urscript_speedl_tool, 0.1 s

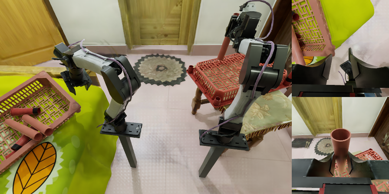R 429 402 844, 10 0 99, 99 5 -10, 33. L -375 543 575, -41 86 30, 77 15 62, 57. Camera 720, -5 73 68, 100 7 0

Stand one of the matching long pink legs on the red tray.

speedl(in_tool([0.004, 0.120, 0.055, -0.41, -0.02, -0.06]), a=5) # right
rq_move(255) # right
speedl(in_tool([0.032, -0.124, 0.051, 0.51, -0.48, -0.11]), a=5) # left
rq_move(87) # left
